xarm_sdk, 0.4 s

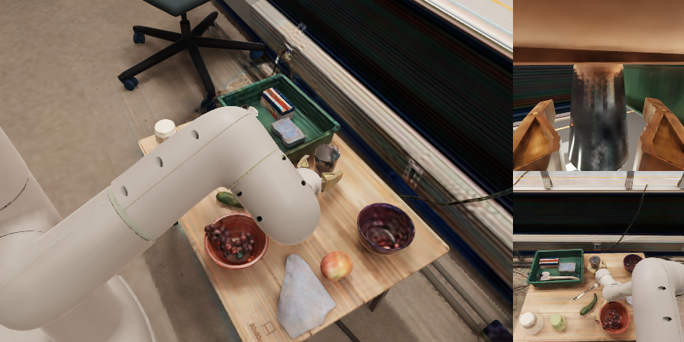R 745 -20 49, 89 38 -24, -39 92 0, 116. Camera 168 -568 917, 35 55 -76, 85 -53 0
arm.set_servo_cartesian([745.4, -20.0, 48.6, 179.3, 75.8, -157.8])
arm.set_gripper_position(620)

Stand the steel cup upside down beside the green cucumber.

arm.set_servo_cartesian([746.2, -20.5, 47.7, 180.4, 75.5, -156.8])
arm.set_gripper_position(316)
